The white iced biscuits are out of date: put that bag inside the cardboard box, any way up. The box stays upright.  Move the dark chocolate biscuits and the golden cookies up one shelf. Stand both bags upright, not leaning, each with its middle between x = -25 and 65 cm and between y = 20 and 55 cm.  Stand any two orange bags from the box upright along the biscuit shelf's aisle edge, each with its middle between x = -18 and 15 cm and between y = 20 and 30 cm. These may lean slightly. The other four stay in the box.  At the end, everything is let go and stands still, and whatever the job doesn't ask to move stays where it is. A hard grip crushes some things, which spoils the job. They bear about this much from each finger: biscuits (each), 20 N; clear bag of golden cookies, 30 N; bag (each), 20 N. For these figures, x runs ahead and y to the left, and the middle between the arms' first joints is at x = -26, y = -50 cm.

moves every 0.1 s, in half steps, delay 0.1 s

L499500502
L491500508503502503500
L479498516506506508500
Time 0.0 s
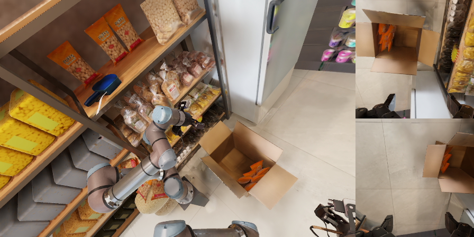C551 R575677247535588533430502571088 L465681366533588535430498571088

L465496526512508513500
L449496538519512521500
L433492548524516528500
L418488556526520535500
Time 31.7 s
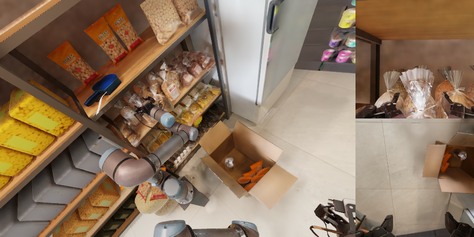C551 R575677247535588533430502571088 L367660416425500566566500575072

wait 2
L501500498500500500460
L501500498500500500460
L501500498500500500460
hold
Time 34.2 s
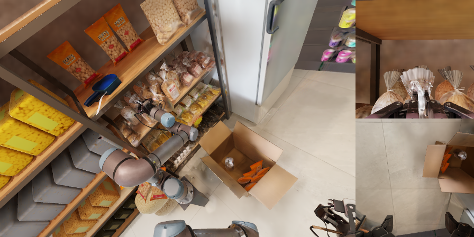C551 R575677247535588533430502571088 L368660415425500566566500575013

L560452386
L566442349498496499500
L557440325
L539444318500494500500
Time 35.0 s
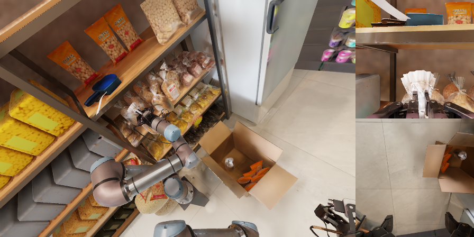C551 R575677247535588533430502571088 L378649383423501564564500577013

L494494461
L497498479
L498498490
L500500494
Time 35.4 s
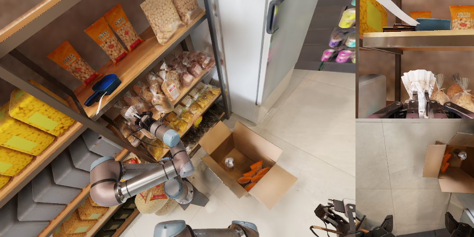C551 R575677247535588533430502571088 L378648377422500563563500578013

hold
hold
hold
hold
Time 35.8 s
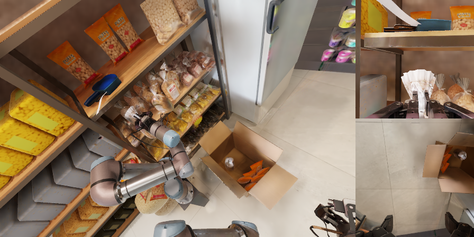C551 R575677247535588533430502571088 L377648376422500563563500578013

hold
L503494503
L512478508
L524452515
L542420525500502500500
L557386532
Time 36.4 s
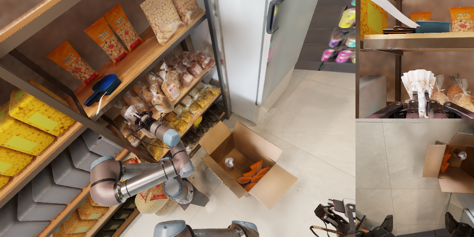C551 R575677247535588533430502571088 L379646377422500563563500578013

L570356541500504500500
L579328549
L585306554500506500500
L587288555500506500500
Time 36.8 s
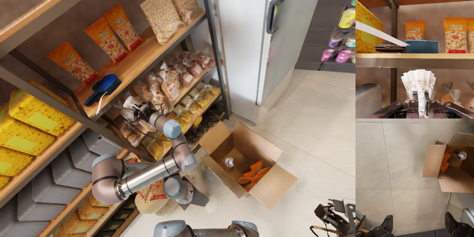C551 R575677247535588533430502571088 L387630381423500564564500577013

L584276558500506500500
L580270557500506500500
L571270555500506500500
L564274552500506500500
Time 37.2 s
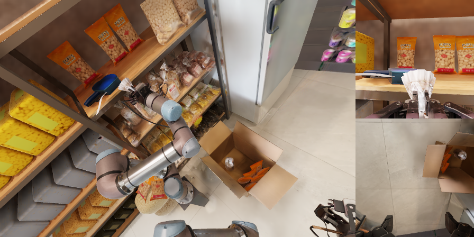C551 R575677247535588533430502571088 L397603388425500566566500575013

L552284547500506500500
L543296542
L533314538500506500500
L522334532
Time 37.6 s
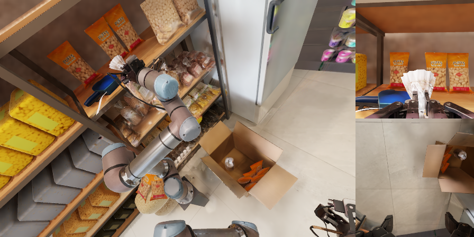C551 R575677247535588533430502571088 L404577394426500567567500574013

L516356527
L510380522500504500500
L505406515
L504432511
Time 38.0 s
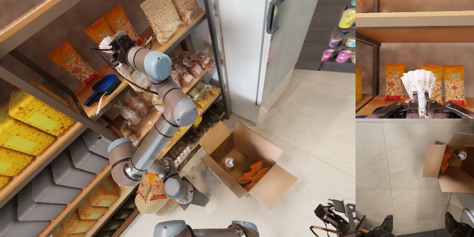C551 R575677247535588533430502571088 L406559397427500569569500573013

L502458507
L502476504
L500488503
L500494503
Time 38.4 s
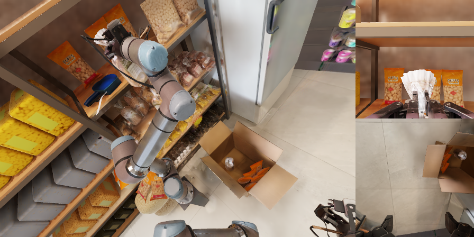C551 R575677247535588533430502571088 L407553398428500569569500572013

hold
hold
L497500510
L488504532500502500500
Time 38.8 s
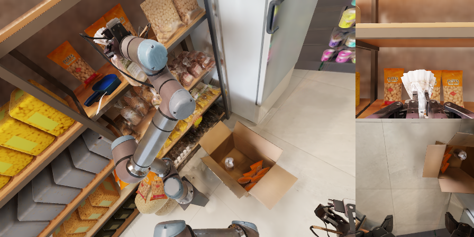C551 R575677247535588533430502571088 L407552399428500569569500572013

L473508569498504499500
L453510607498506499500
L429514639498508499500
L404516662500508500500
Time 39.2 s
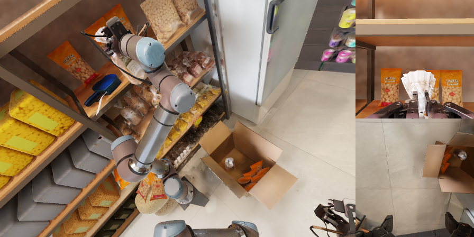C551 R575677247535588533430502571088 L404553406429501570570500571013

L385516670500510500500
L373516662502508501500
L376514639502508501500
L398512605502506501500
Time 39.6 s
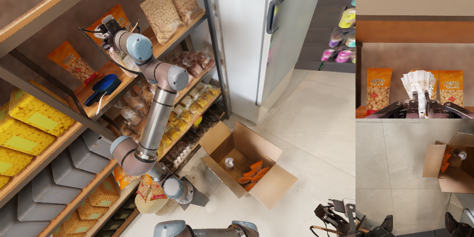C551 R575677247535588533430502571088 L392554425431501573573500569013

L429508568
L456504539
L476502519
L488502508
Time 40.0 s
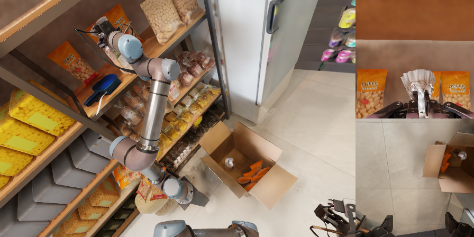C551 R575677247535588533430502571088 L382555436433500574574500567013

L495500503
hold
hold
L501508498
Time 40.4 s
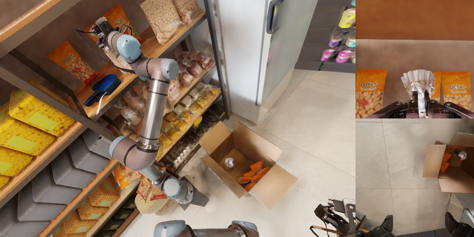C551 R575677247535588533430502571088 L381556436433500574574500567013

L501522498
L501528498
L500524497
L500516497
L500510497
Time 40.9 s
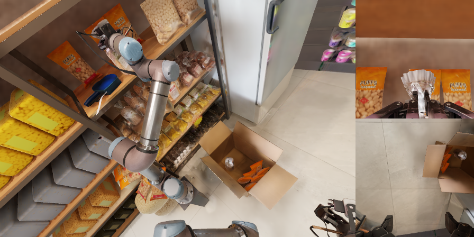C551 R575677247535588533430502571088 L381558437433500574574500567013

L500504497
hold
L501502498500500500540
L501500498500500500540
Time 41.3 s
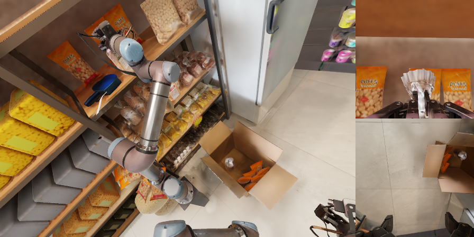C551 R575677247535588533430502571088 L381559436433500574574500567013

L501500498500500500540
L501500498500500500540
L500500500500500500540
L500500500500500500528
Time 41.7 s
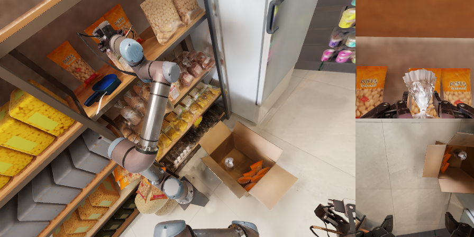C551 R575677247535588533430502571088 L381559436433500574574500567049

L500500500500500500519
L500500500500500500518
hold
hold
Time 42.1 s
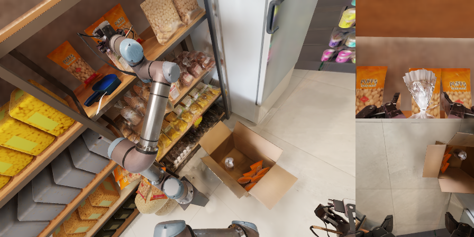C551 R575677247535588533430502571088 L381559436433500574574500567072

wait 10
L511500493
L543498474
L585498441498500499500
L626496405
L651494369
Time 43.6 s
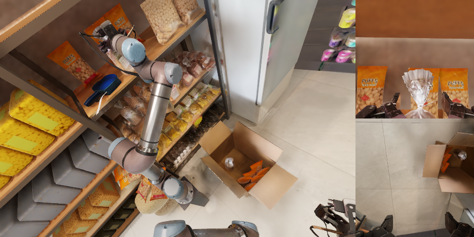C551 R575677247535588533430502571088 L386559433433500574574500567072

L659492344
L647492333
L622492341
L588492372
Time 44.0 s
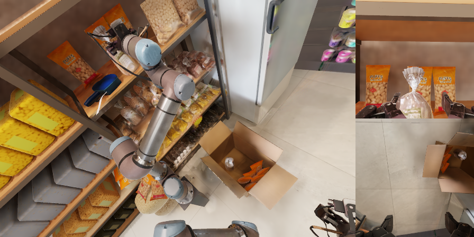C551 R575677247535588533430502571088 L404558416433501574574500567072

L555494413
L531498448
L515498473
L508500488
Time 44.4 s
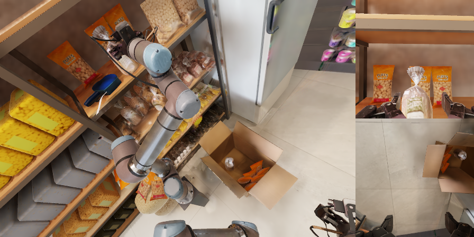C551 R575677247535588533430502571088 L412557404433501574574500567072

L504500495
hold
hold
hold
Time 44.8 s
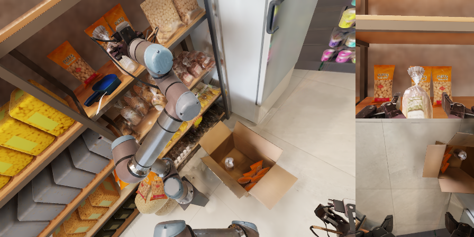C551 R575677247535588533430502571088 L413557403433501574574500567072

hold
L500504503
L501518511502504501500
L501540524502508501500
L502566538500512500500
L500596552500518500500
L497626563498522499500
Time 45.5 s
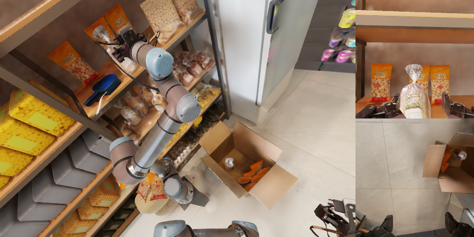C551 R575677247535588533430502571088 L414561405435500576576500565072

L491654569498528499500
L484680571498530499500
L477702567498534499500
L468720559500536497500
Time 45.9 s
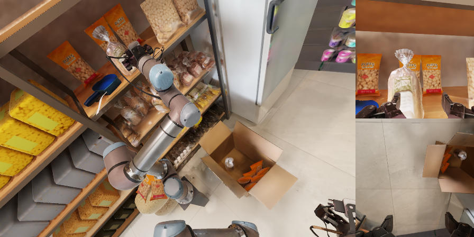C551 R575677247535588533430502571088 L413579413444501583583500556072

L460734544501538498500
L451744529501540498500
L444748510500540500500
L440746491500540500500
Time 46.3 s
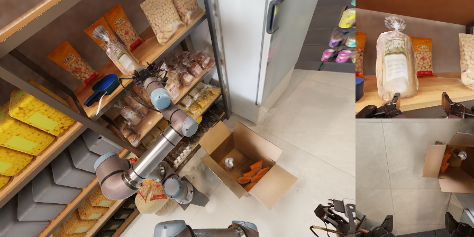C551 R575677247535588533430502571088 L409606420457501590590500543072

L438738471502538501500
L438726455502536501500
L441708442502532501500
L447684436502530501500
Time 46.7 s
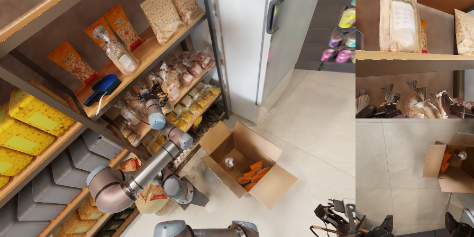C551 R575677247535588533430502571088 L402635418472501596596500528072

L454658437502526501500
L463626442502520501500
L474592454502514501500
L482558469500510500500
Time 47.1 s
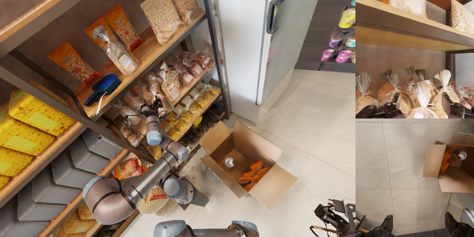C551 R575677247535588533430502571088 L396655411483500599599500517072

L490532481
L495516490
L498508496
hold
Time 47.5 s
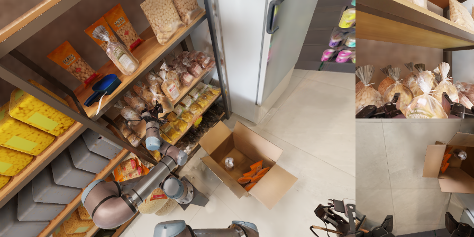C551 R575677247535588533430502571088 L394660408486500599599500514072

hold
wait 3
L503498505
L510494522500506500500
L521490544500512500500
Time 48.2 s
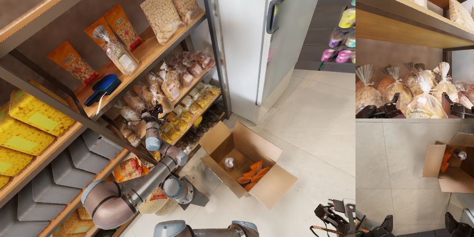C551 R575677247535588533430502571088 L394661408487500599599500513072

L527486570500520500500
L532488592500526500500
L526492609500532500500
L518498615500534500500
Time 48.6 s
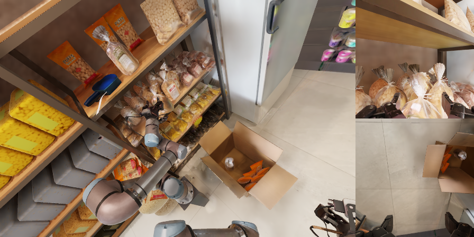C551 R575677247535588533430502571088 L397659415494500600600500506072

L506506610500532500500
L496510597500528500500
L492510574500522500500
L493508549500516500500
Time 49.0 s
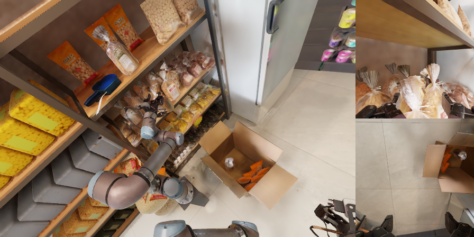C551 R575677247535588533430502571088 L399660428507501600600500493072

L494506529501510498500
L497502516
L499500507
hold
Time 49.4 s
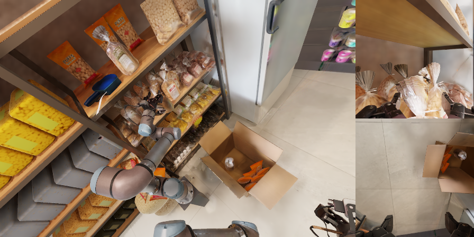C551 R575677247535588533430502571088 L398661432512500599599500488072

hold
hold
hold
hold
L500500500499498502460
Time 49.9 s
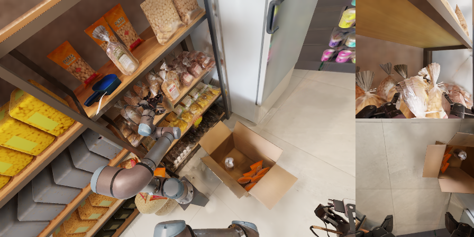C551 R575677247535588533430502571088 L398660432513500599599499487072

L500500500499498502460
L500502500499500502460
hold
L498500499500500500460
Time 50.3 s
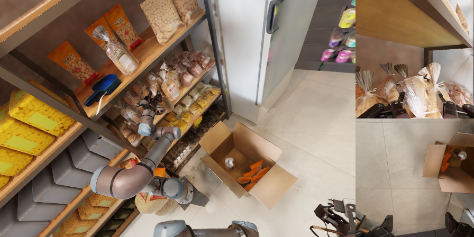C551 R575677247535588533430502571088 L398661433512500599599500488048

L498500499500500500472
L498500499500500500480
L500500500500500500480
L500500500500500500495
